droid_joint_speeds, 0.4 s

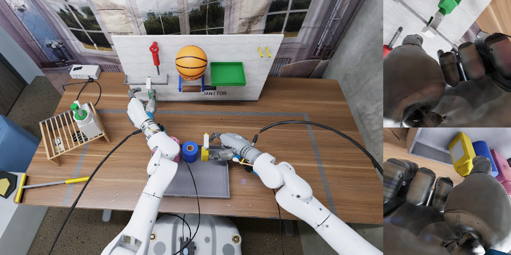R joints -47 -52 -35 -115 -15 -16 16, 522 -69 81, 3 49 -87, -100 6 0, 58, tips -63 -126 237, -60 -194 238, -27 -138 139, -6 -140 136, 14 -147 129. L joints 42 -7 16 -83 24 28 48, 716 203 207, 94 -14 -32, 14 99 -1, 37, tips -62 133 238, -61 179 239, -27 136 142, -7 138 139, 12 145 130. Camera 152 3 853, 52 1 -85, 2 -100 -1

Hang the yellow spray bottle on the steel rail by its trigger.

[0.05, 0.16, -0.17, 0.21, -0.11, 0.08, -0.09, 0.37, 0.000, 0.000, 0.000, 0.000, 0.000, 0.000, 0.000, 0.000, 0.000, 0.000, 0.000, 0.000, 0.000, 0.000, 0.000, 0.00, 0.00, 0.00, 0.00, 0.00, 0.00, 0.00, 0.58, 0.000, 0.000, 0.000, 0.000, 0.000, 0.000, 0.000, 0.000, 0.000, 0.000, 0.000, 0.000, 0.000, 0.000, 0.000]
